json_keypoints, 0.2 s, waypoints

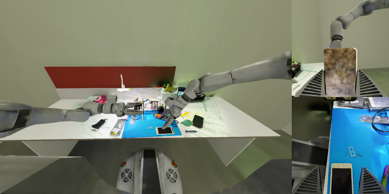R 220 -94 114, 0 51 -86, 100 5 3, 87. L 204 59 256, 0 -100 0, -100 0 -5, 67. Base. Camera -236 25 592, 87 1 -50, 1 -100 0
{"right": {"points": [220.5, -155.7, 217.2, 167.0, -97.3, 112.4, 273.7, -91.7, 115.5]}, "left": {"points": [203.6, 178.6, 255.2, 160.3, 58.6, 253.3, 247.0, 58.7, 257.9]}, "base": [0.0, 0.0, 0.000]}

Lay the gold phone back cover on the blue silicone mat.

{"right": {"points": [219.9, -158.5, 223.8, 165.3, -85.7, 128.7, 273.1, -80.1, 132.5]}, "left": {"points": [203.7, 178.6, 254.9, 166.3, 58.6, 253.6, 241.0, 58.6, 257.5]}, "base": [-0.2, 0.1, 0.000]}
